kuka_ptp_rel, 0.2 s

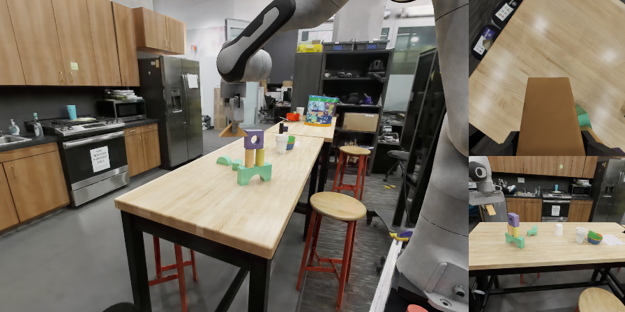R joints 2 17 -7 -110 2 126 -11, 609 -44 254, -1 0 -100, 76 -64 -1, 30. Camera 90 588 405, 60 -74 -29, -77 -63 2

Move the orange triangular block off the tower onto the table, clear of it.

PTP_REL {A1 0.95, A2 1.15, A3 0.78, A4 -1.65, A5 -0.01, A6 2.89, A7 1.69}
GRIP(28.8)
